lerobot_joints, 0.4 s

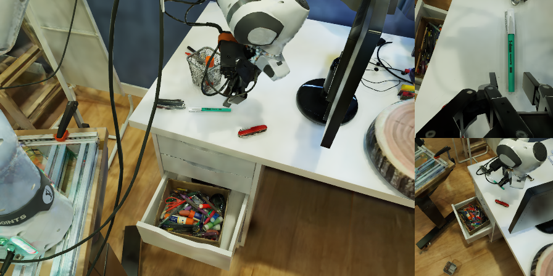R joints 46 43 -13 -100 29 120 20, 438 366 71, -40 5 -91, 7 100 2, 36. Camera 336 -319 749, 4 62 -78, 100 -6 0
{"j1.pos": 45.9, "j2.pos": 43.1, "j3.pos": -13.2, "j4.pos": -100.0, "j5.pos": 29.0, "j6.pos": 120.0, "j7.pos": 19.8, "grip.pos": 41}

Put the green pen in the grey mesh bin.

{"j1.pos": 46.0, "j2.pos": 46.2, "j3.pos": -13.0, "j4.pos": -95.3, "j5.pos": 28.8, "j6.pos": 117.4, "j7.pos": 23.3, "grip.pos": 41}
